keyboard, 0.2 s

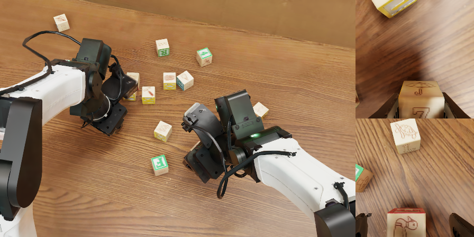R 48 768 366, -42 83 37, 67 1 74, 75. L -146 797 450, 15 97 20, 83 -1 -56, 30. Camera 819, 0 87 50, 100 0 0

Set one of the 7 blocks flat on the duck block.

R> a1 r6 w3 L> d1 w1 x12
